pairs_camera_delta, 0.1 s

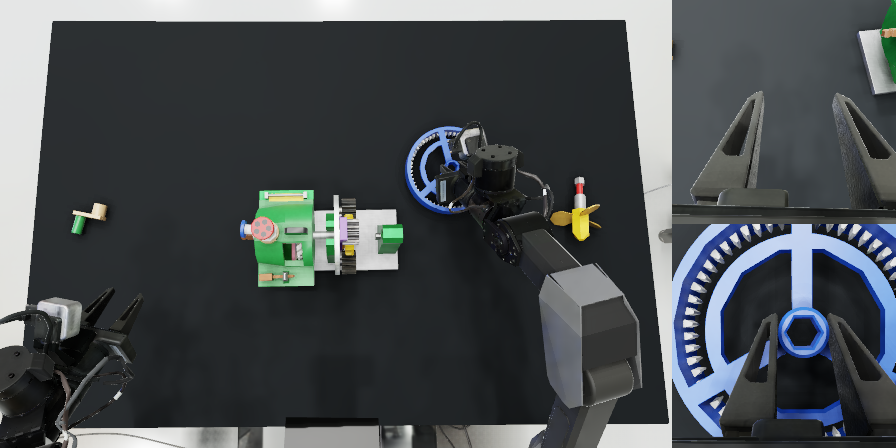R 217 -107 825, -14 -51 85, 98 -20 4, 28. L -312 110 647, 21 -67 71, 98 16 -14, 40. Camera 853, 0 -14 -99

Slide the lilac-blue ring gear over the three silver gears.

R: position x=-11 y=+2 z=-40 rotation rx=+3.5 ry=-4.7 rz=+4.1 grip=-28 | L: position x=+37 y=-14 z=-10 rotation rx=-0.5 ry=+5.6 rz=+2.8 grip=-1
